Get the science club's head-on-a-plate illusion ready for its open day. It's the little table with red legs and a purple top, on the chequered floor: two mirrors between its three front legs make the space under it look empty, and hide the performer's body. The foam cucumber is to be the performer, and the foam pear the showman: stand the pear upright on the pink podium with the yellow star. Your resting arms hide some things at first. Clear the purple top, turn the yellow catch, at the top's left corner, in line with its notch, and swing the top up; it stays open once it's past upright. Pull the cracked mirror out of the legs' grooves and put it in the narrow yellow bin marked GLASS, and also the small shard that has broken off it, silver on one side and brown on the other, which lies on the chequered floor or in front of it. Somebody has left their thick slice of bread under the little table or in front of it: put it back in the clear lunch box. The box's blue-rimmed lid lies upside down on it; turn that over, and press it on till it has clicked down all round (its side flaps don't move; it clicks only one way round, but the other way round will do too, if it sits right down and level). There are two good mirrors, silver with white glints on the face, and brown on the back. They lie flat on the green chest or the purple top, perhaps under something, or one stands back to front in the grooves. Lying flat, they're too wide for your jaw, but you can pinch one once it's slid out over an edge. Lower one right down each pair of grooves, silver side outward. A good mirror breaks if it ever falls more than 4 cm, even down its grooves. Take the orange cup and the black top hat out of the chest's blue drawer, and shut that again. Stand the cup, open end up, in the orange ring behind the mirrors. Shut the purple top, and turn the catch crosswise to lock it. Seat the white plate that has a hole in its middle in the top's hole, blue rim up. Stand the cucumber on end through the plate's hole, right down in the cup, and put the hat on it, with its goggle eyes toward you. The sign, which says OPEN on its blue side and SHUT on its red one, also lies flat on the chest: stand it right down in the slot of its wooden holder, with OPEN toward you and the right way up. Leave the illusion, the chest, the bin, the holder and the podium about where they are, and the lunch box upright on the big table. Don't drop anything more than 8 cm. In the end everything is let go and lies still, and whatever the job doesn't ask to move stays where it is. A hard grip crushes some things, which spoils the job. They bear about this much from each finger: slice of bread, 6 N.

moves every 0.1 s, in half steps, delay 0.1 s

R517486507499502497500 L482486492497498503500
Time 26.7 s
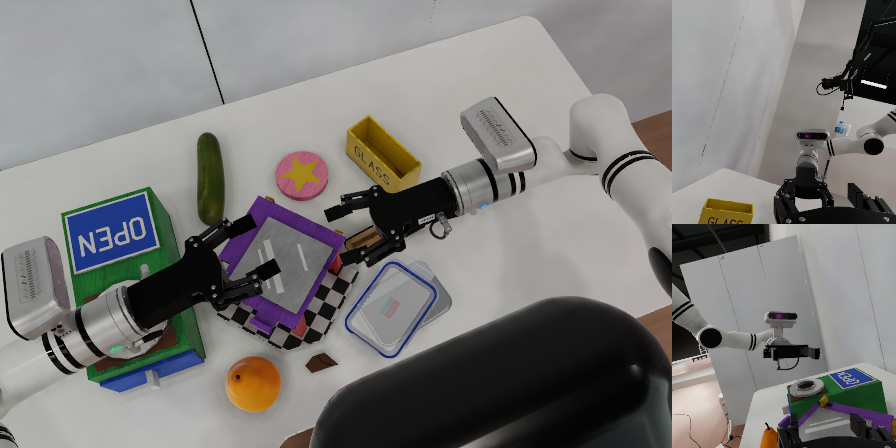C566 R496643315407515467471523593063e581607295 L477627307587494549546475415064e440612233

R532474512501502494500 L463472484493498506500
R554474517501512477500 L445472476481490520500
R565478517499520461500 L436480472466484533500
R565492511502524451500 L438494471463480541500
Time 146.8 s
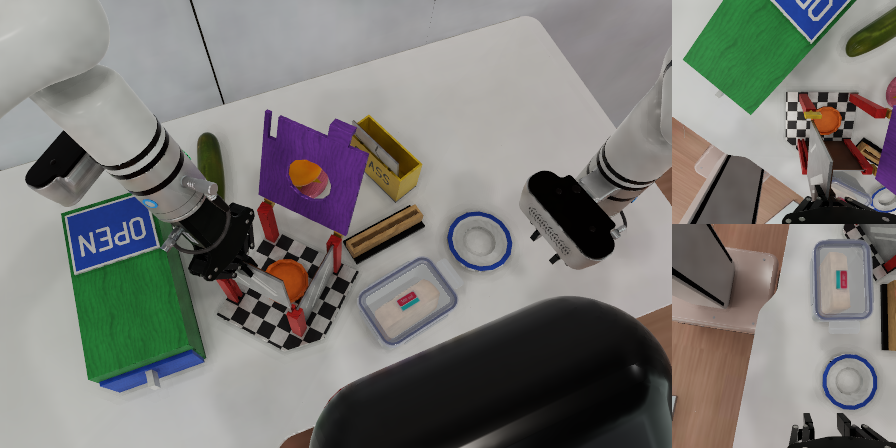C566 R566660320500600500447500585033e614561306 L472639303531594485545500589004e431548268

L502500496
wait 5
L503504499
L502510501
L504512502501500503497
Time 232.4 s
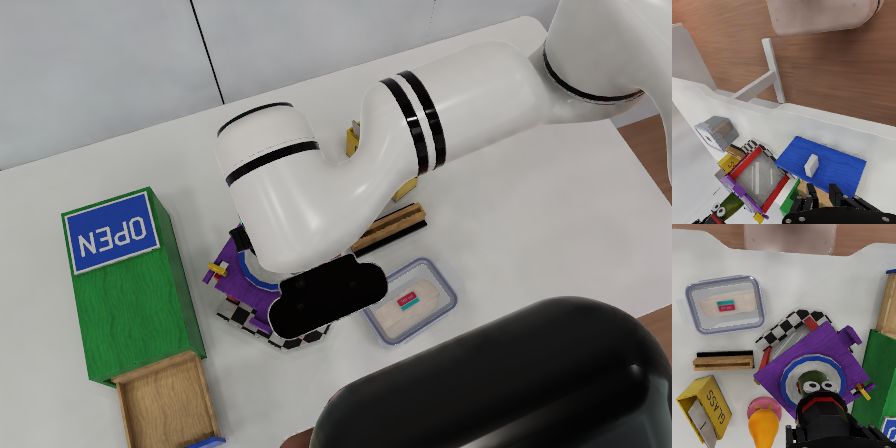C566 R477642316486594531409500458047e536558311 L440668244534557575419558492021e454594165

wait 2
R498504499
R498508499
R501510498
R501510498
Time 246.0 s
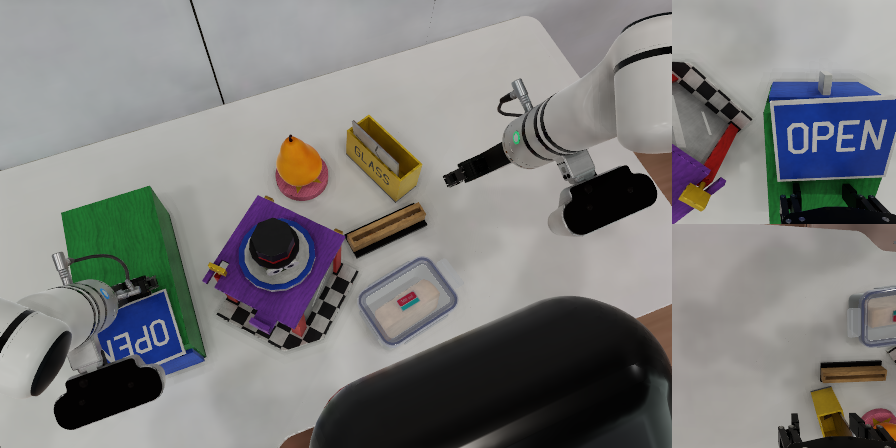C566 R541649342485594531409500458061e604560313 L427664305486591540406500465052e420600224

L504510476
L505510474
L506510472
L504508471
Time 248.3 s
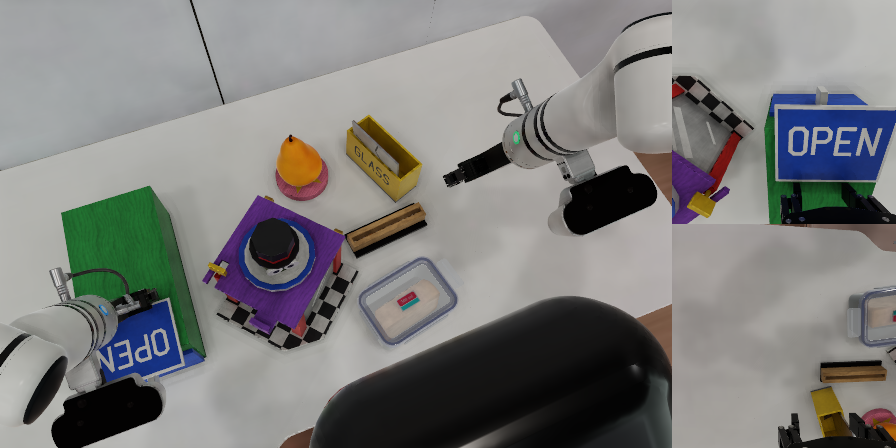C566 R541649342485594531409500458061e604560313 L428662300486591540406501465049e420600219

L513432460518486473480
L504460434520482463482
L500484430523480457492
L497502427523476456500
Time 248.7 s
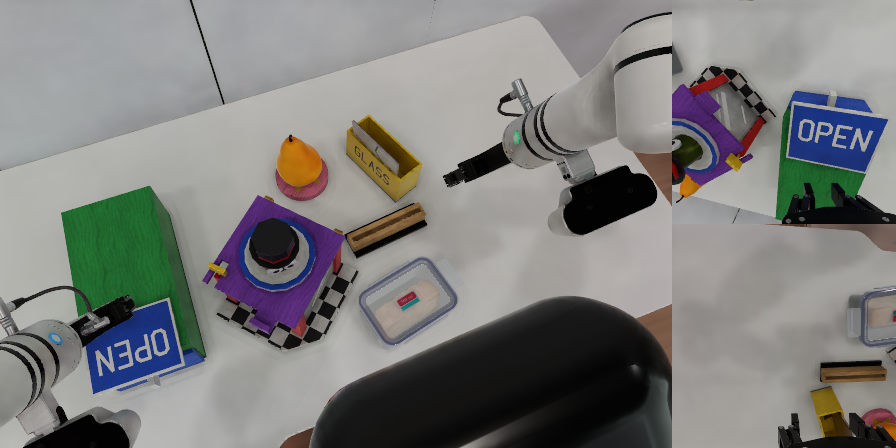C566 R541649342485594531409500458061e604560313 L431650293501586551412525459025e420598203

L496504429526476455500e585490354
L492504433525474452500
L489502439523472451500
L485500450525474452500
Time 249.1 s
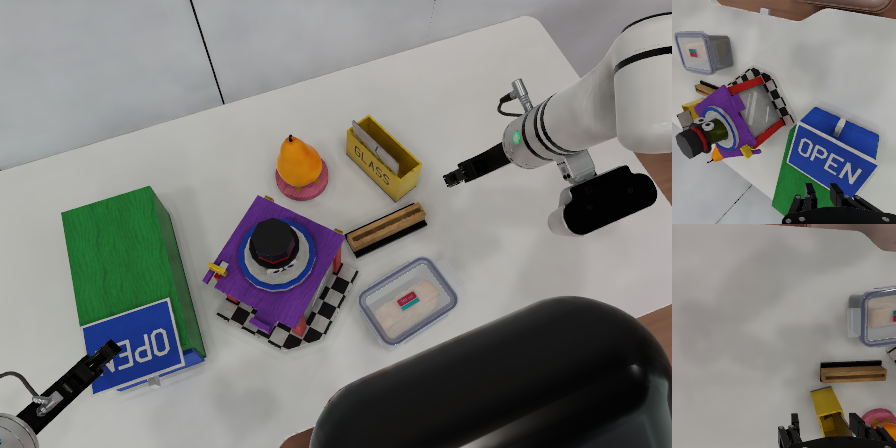C566 R541649342485594531409500458061e604560313 L430650280518572567431558456023e434596177

L482500455528474451500
L482502462528474451500
L483504464526474450500
L486522472527478453500
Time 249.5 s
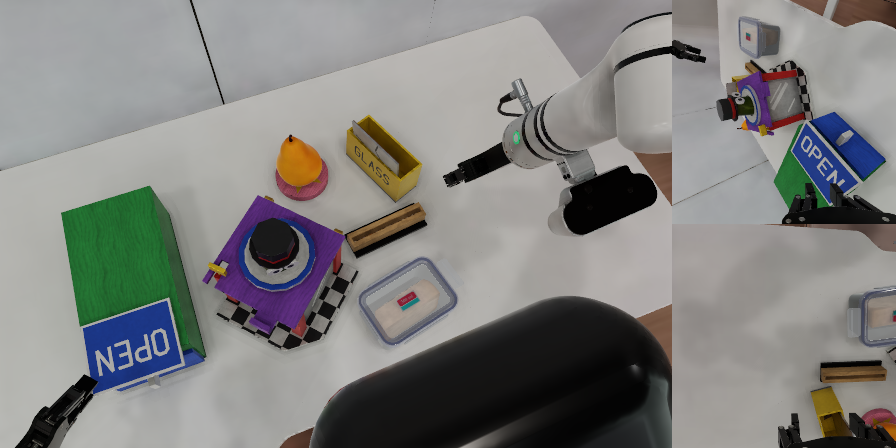C566 R541649342485594531409500458061e604560313 L426651271525550583462584461023e445598172

L488538477525480456500
L496542489519484467500
L499542497514490478500
L503524503509496489500
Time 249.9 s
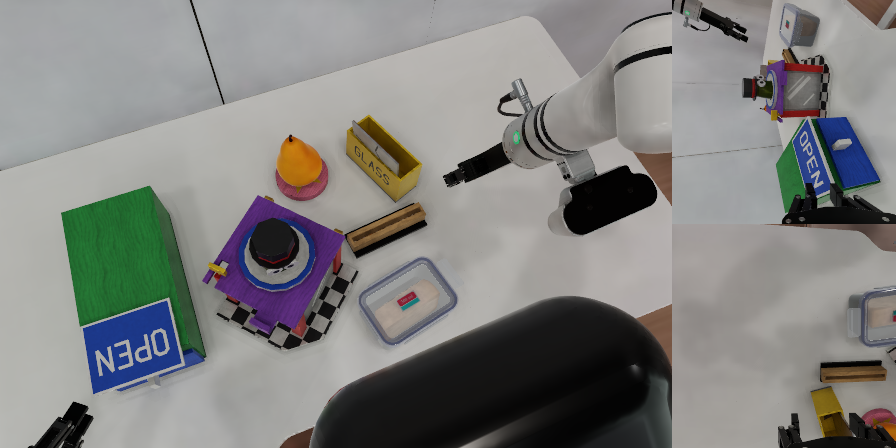C566 R541649342485594531409500458061e604560313 L424658266525531592489595471023e446604178

L503504508
L500498504
hold
hold
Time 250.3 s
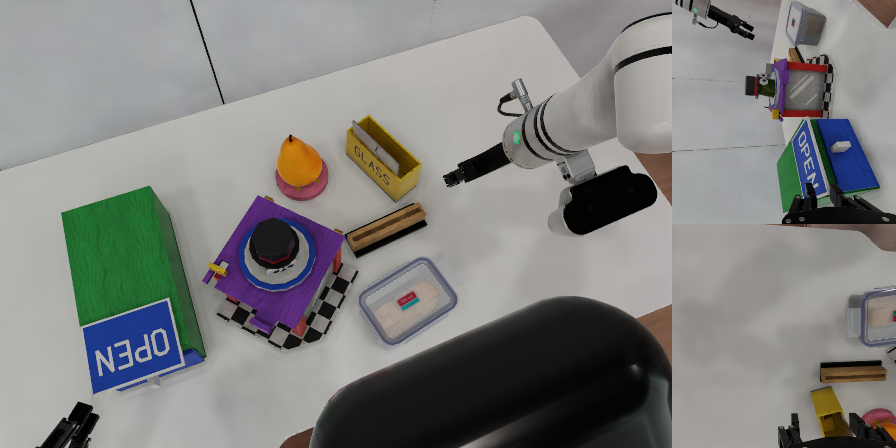C566 R541649342485594531409500458061e604560313 L424660267525527593493596474023e445606182

L506512516
L511522531
L514524543
L514522548
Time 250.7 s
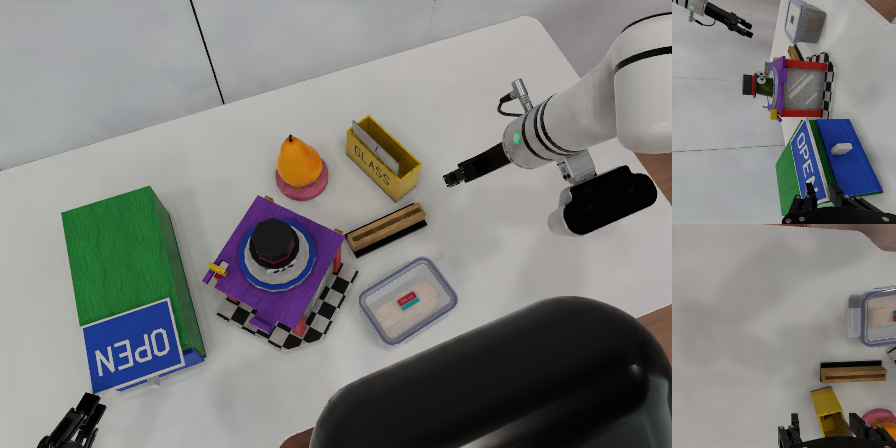C566 R541649342485594531409500458061e604560313 L425662271525527593493596474023e445608184

L512516538
L510510528
L504506515498500499477
L504504506498500499477
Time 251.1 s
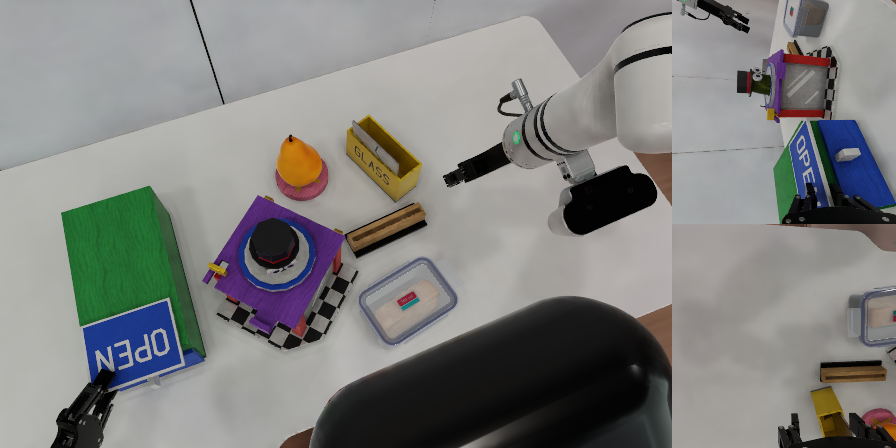C566 R541649342485594531409500458061e604560313 L427665277525527593493596474018e445610188

L500502500499500502487
L501508498497500501493
L501508498497500501493
L501508498498500499493
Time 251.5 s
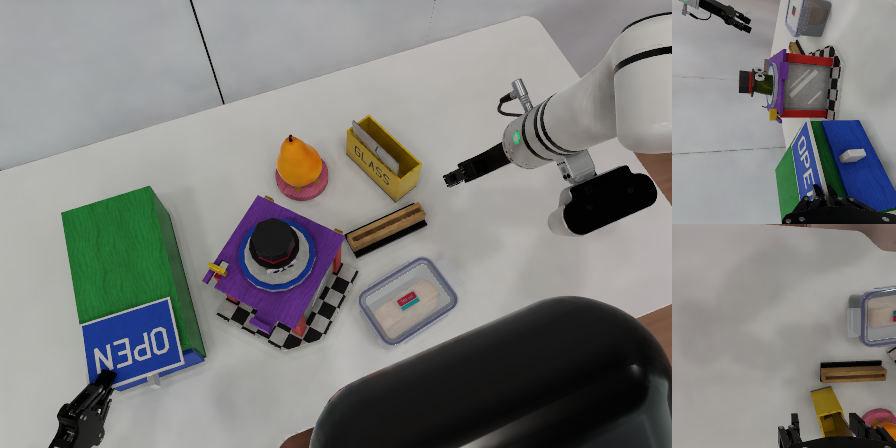C566 R541649342485594531409500458061e604560313 L427664278525527593493596474008e446610188

L499508497
L499508497
L501508498
L501506498
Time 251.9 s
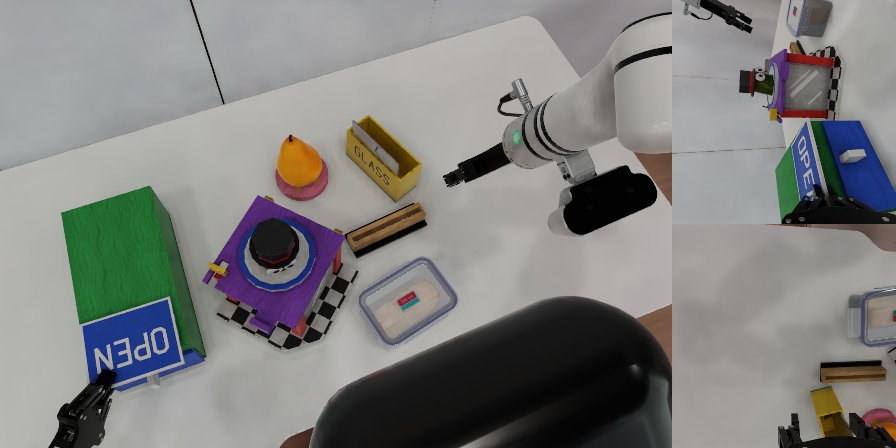C566 R541649342485594531409500458061e604560313 L427664278525526593494597475008e445610188

L500506496
L500508496
L500508496
L500508496
L499508497
L499508497
L500508496
L500508496
L500508496
L499508497
L499508497
L499508497
L500508496
L500508496
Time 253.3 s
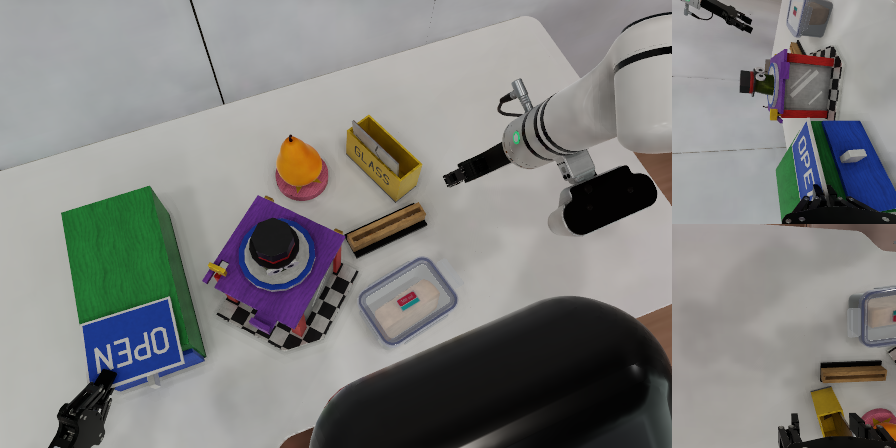C566 R541649342485594531409500458061e604560313 L427664278525526593494597475007e445610188

R490490483498492495486 L499486497
R479478467497484492486 L499466497
R462458442494472489469 L509440495495502502494
R455446428491466485477 L518428493490504502500
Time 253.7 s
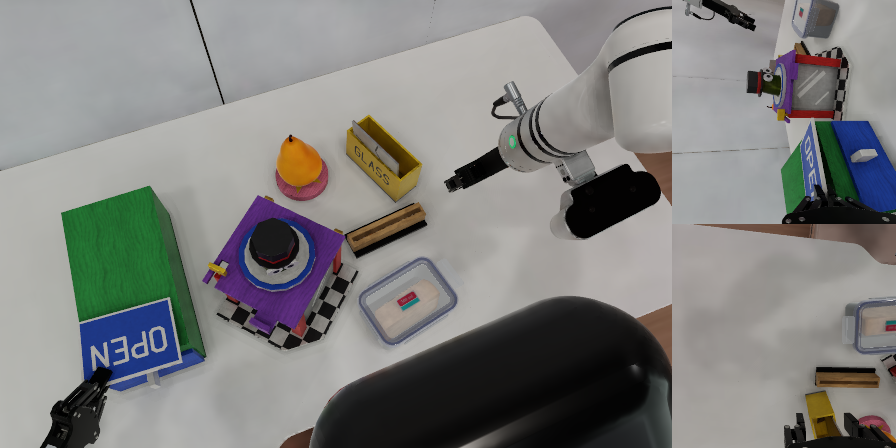C566 R539646338487595528413503451045e600558315 L428659278526527593494596474005e447608184

R447440421492462483485 L546428489478510501500
R448440419491462481500 L570432489468516499500
R447438416491460481500 L582434487465520500500
R445436415492460483500 L579436488463522499497
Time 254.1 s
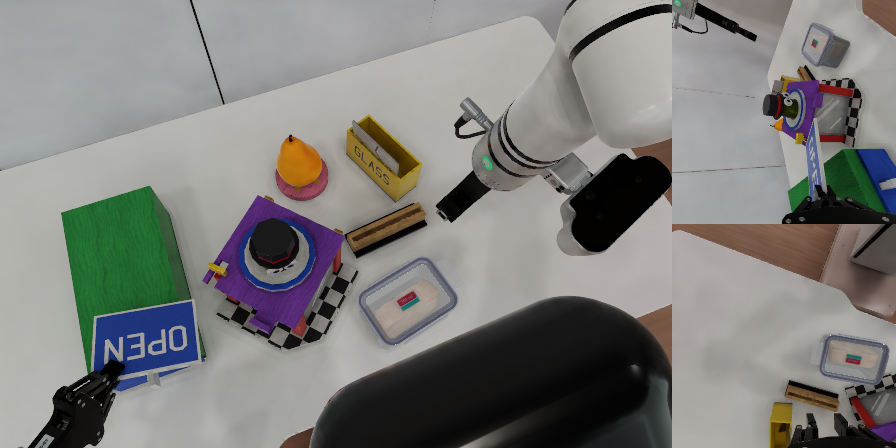C566 R530635322494598519429509430026e586550320 L439644278534541585494591458004e447599173

R455448428493466486500 L571452498467520501497
R464458441493472486500 L560466508472520503497
R471466451494476489500 L558476518473520502497
R471470455495478491500 L557478524471520501497
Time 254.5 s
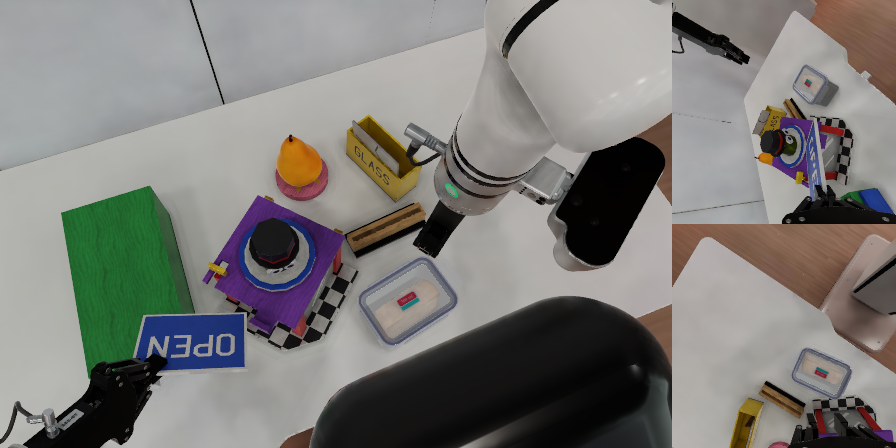C566 R522625309500599513447511416026e569544320 L453635278544559568491578438004e432588173

R479474463497482492500 L560486532471522503497
R481478468497486492500 L562494538471522503497
R489488480498492495500e474502495 L581496535470522504497
R495496491 L599496527466522503497
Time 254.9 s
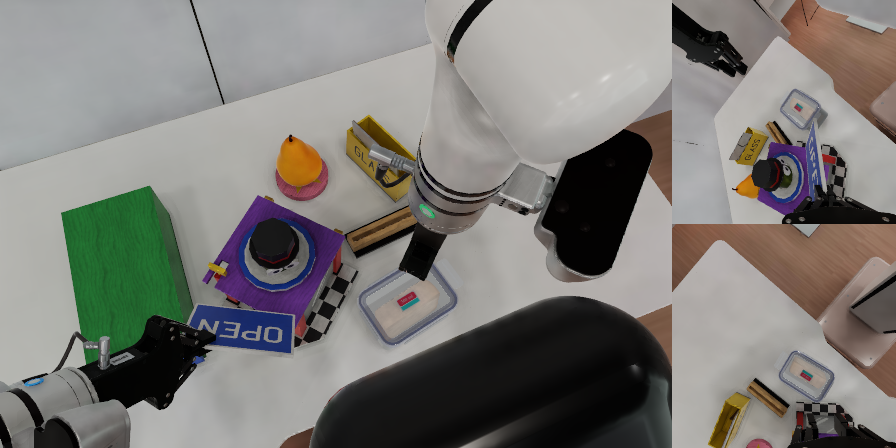C566 R518620302504599511457512410026e560541319 L466634283552572546484561423004e413583195

L606494537466524503497
L602492550469524502497
L599490564469524502497
L597492568465522500497
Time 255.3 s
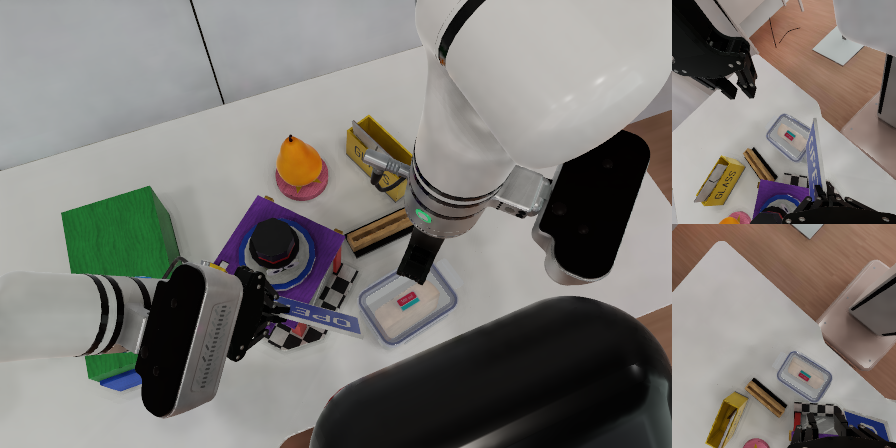C566 R517620301505599511458512410026e559541319 L484634292556581519473539412004e410580233

L578492555474518500497
L561492535481514498497
L547498527482510501497
L546498529482510501497
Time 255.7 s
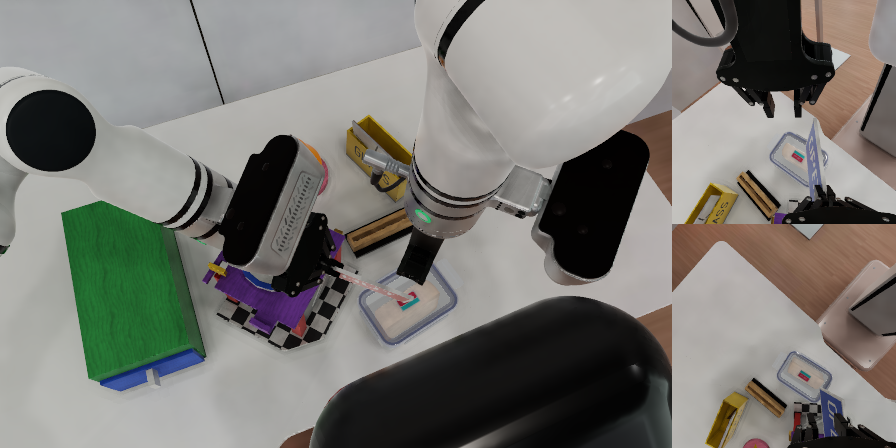C566 R517620301505599511458512410026e559541319 L497634303556583498464523410004e425575259

L548496529483510499497
L548496529481510498497
L533496514489508500497
L520496500
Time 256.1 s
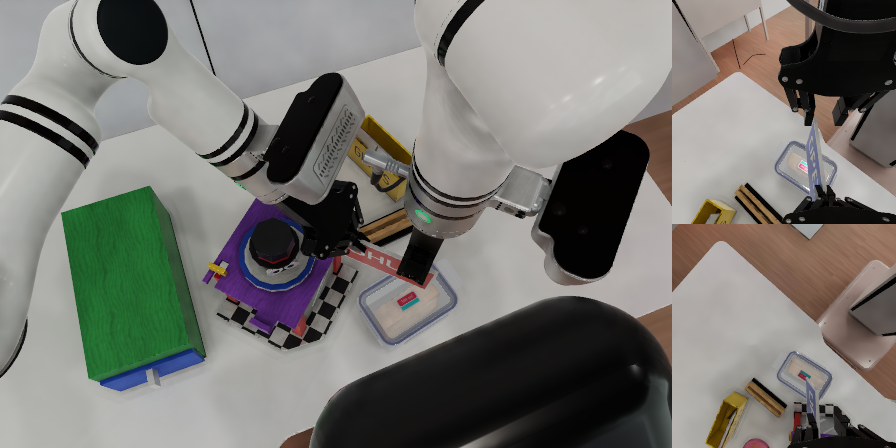C566 R517620301505599511458512410026e559541319 L505633309556582486459512410004e439571271

L504500495
hold
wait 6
R502522505
R503544508501500503500
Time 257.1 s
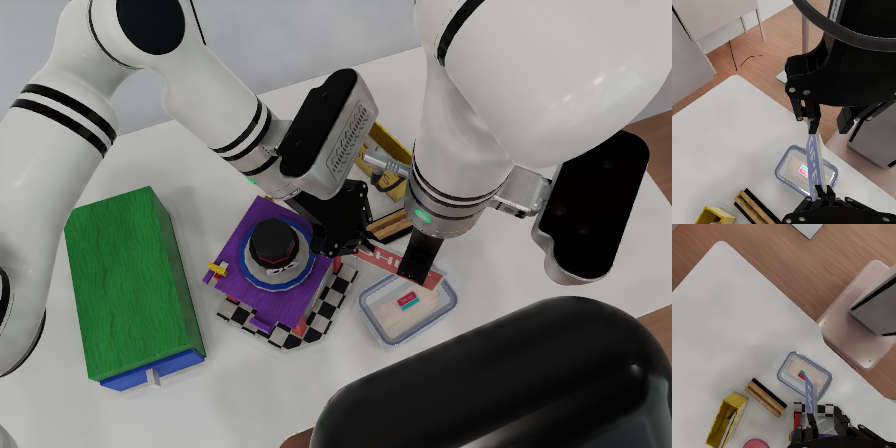C566 R517620302504599511458512410026e559542319 L506633309555582485458512410004e442570273

R504558506
R504558506
R503546503
R502534501
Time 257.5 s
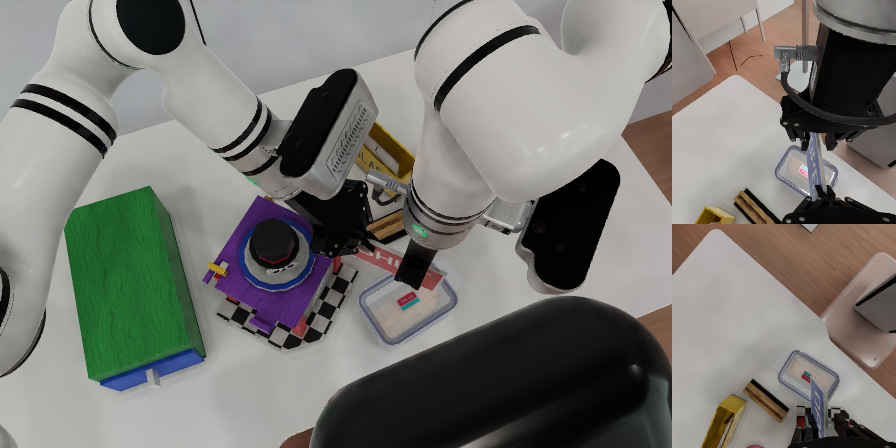C566 R518631303503599511457512410026e560548320 L506633309555582484458512410004e442570273

R500516500500498500473
R501506498500498500473
R501502498500500500485
hold
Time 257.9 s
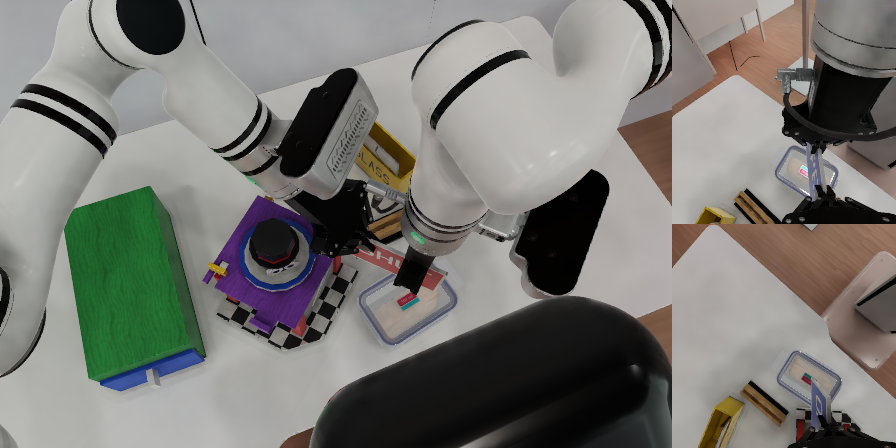C566 R518634303503599511458512410004e561550320 L506633309556582485458512410004e442570273

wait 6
L500498500500500500519
L500498500500500500519
L500498500500500500515
hold
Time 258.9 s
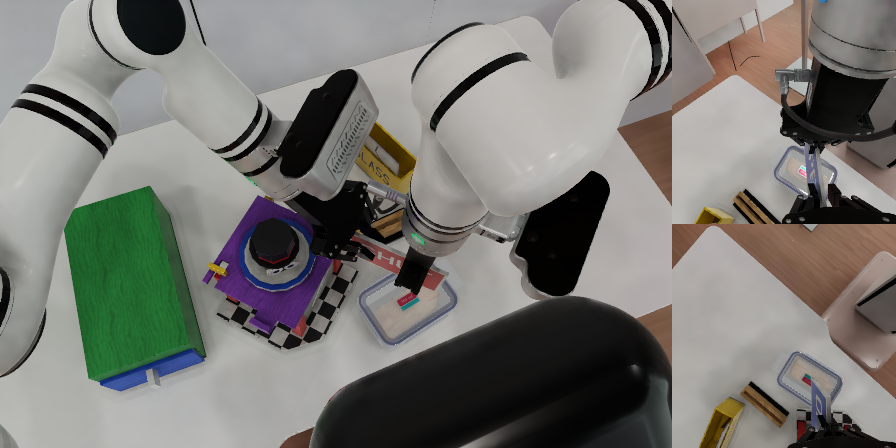C566 R518634303504599511458512410004e561550320 L506633308555582484457511410020e442570273

L487480505
L475462509
L468454513
L468456513
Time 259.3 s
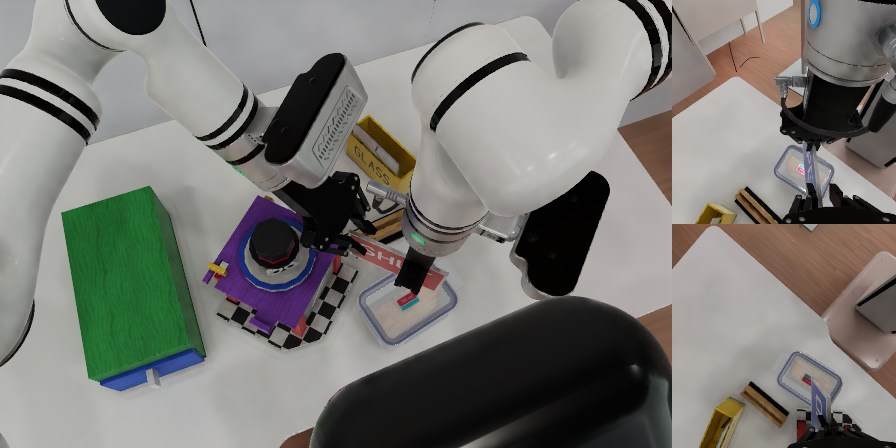C566 R518634303504599511458512410004e561550320 L503628309556582484457511410021e441568273

R499498502500510500497 L463474499
R498498506500520500497 L460494487
R496500509499536502497 L441524466
R496500509500548504497 L425544451
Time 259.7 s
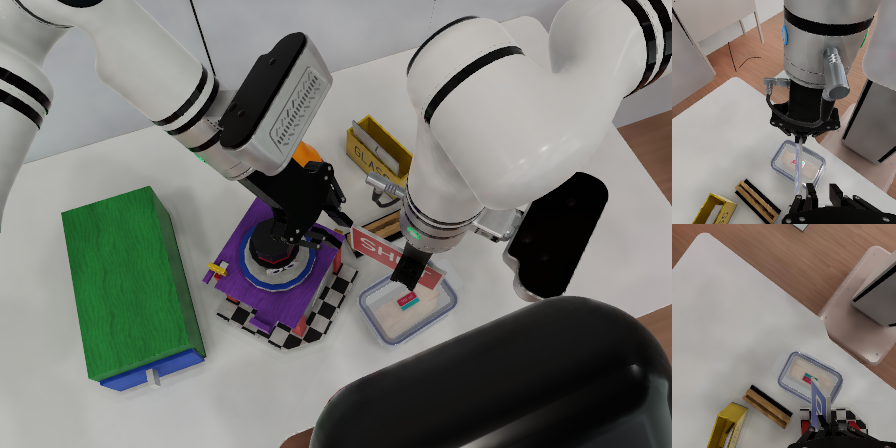C566 R518634304504599511448512416004e561550320 L496625308555582484457512411021e436566270

R498500510500554504497 L413556443
R499500513498556504497 L413558443
R499500517499556502497 L414558441
R501500518499556502497 L415556440
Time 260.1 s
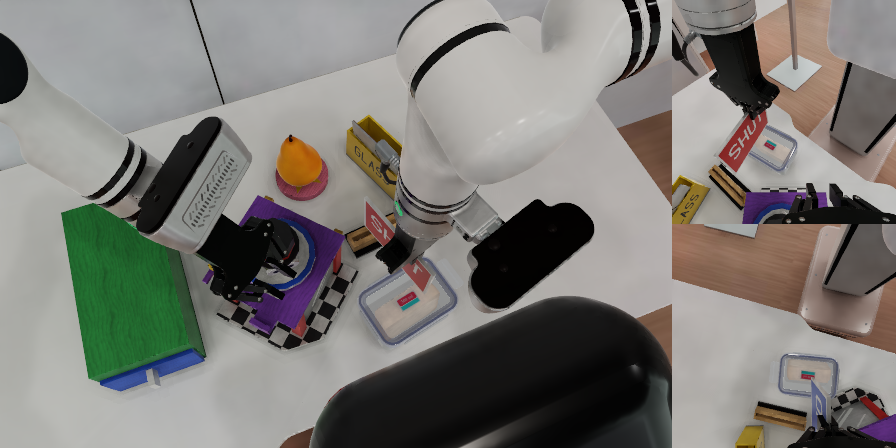C566 R517634307505599509419509443004e561551321 L480635296555582484456512411021e423574258

R507500520499558502497 L413556439
R510500526500558504497 L413556439
R514500532500558504497 L415556440e475530432
R516500533500558504497e526512505 L416556438e479528437
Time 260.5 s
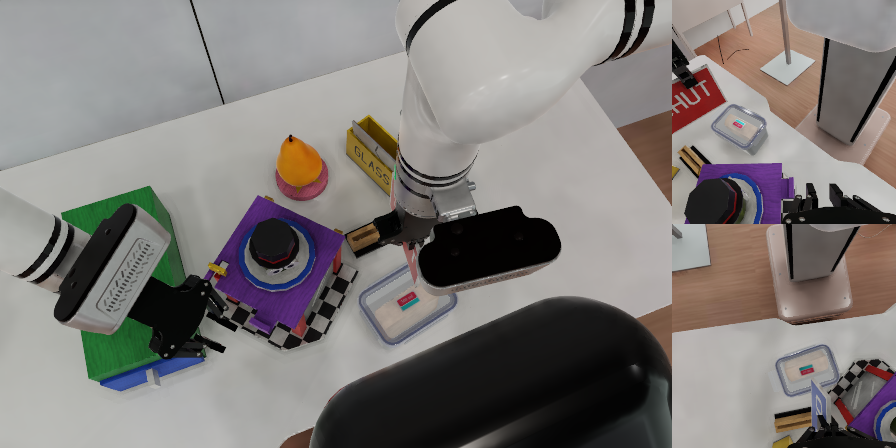C566 R518634311506600506402507481004e563551321 L463646284555582484456512411021e414579245

R516500533498558504497e526514505 L418556437
R517502536499558502497 L419554439
R509510539501558503497 L435542453
R501520538500558504497 L450534463
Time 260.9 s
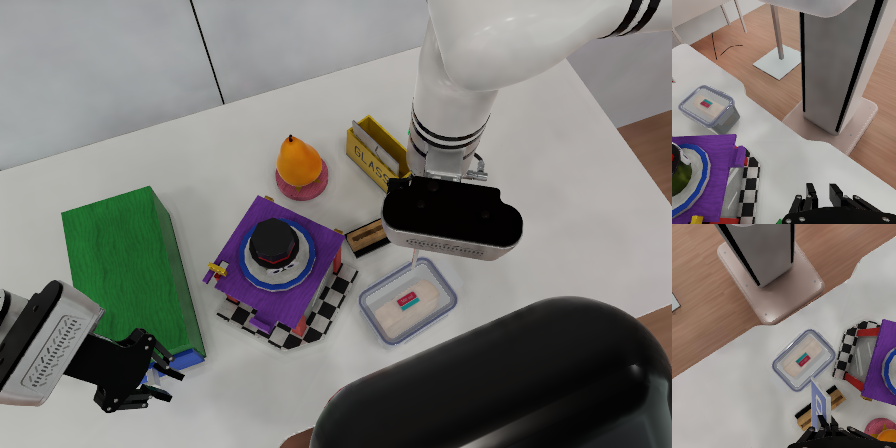C566 R521634318505600504403504523004e568553322 L448656272556582484457512411021e411583234

R488542543500558504497 L476518481
R477560544498558504497 L491506492
R469570541498556504497
R467572540498556504497
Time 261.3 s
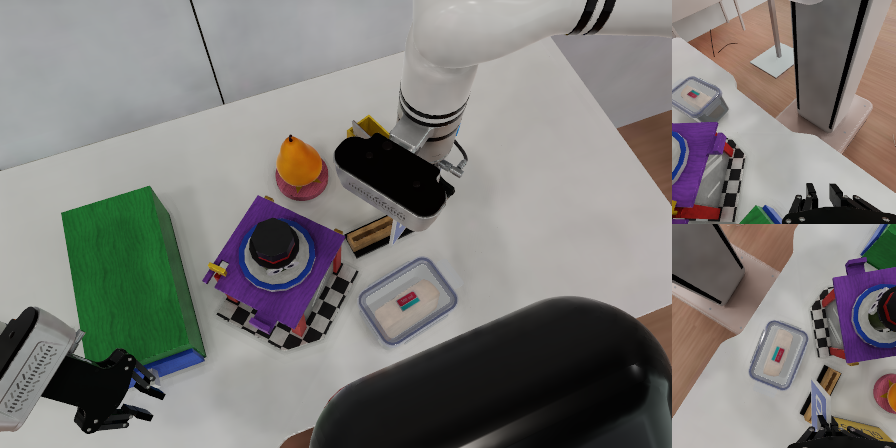C566 R518643327503600502422501562004e567558321 L443659269555582484457512410021e410583232

R469572537498554504497
R470570535499552502497
R480562522499534502497
R487556510500516500497
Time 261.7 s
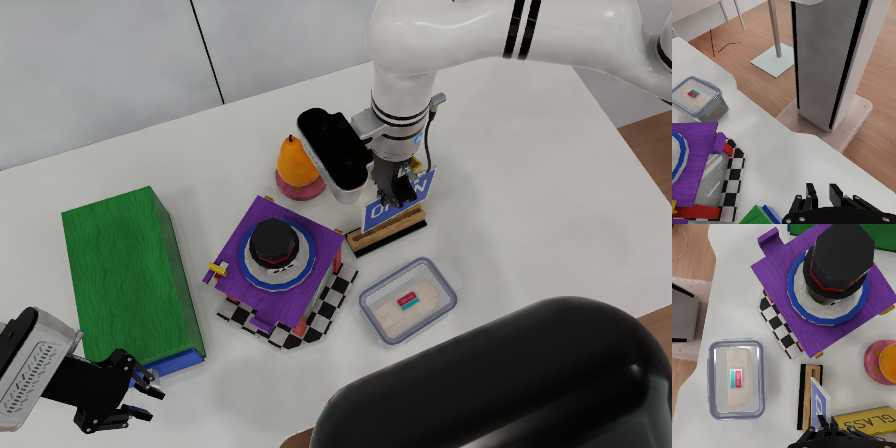C566 R512657335501600501450500587004e561567320 L443659269555582484457511410021e410583232

R496534500500506500497
R498512499
hold
hold
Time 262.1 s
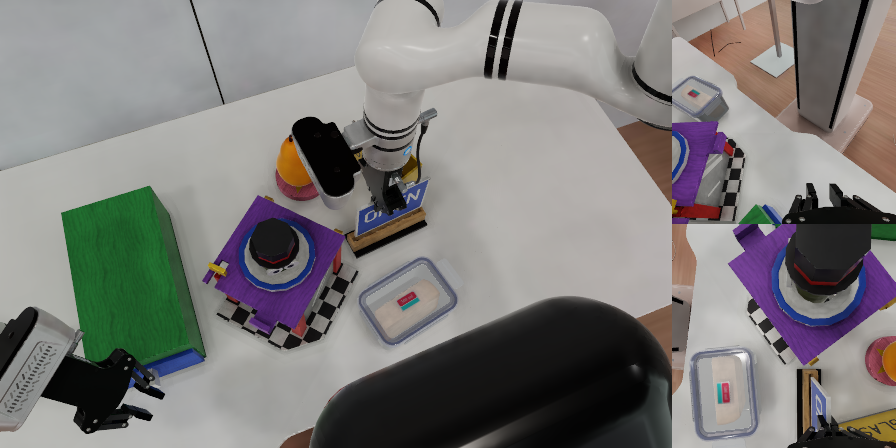C566 R511663336501600501454500589004e558570319 L443659269555582484457512410021e410583232

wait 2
R500506500
R500512500
R502512501
R502512501
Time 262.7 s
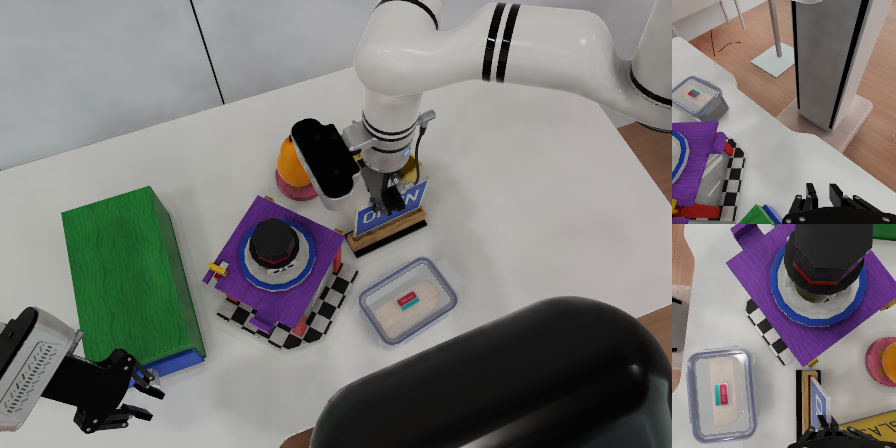C566 R510664336501600501454500589004e558571318 L443659269555582484457512410021e410583232

R502514501
R503514499
R503512499
R502512501
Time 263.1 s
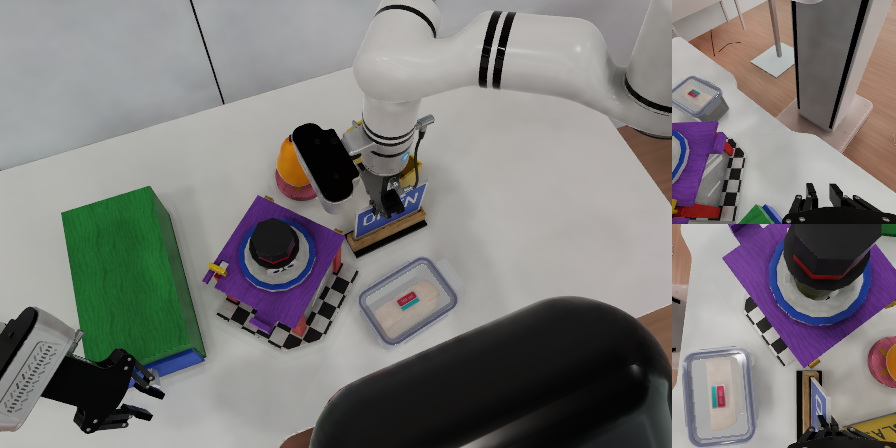C566 R510666336501600501454500589004e558572318 L443659269555582484457512410021e410583232

R502512501
R503514499
R503516499
R503514499
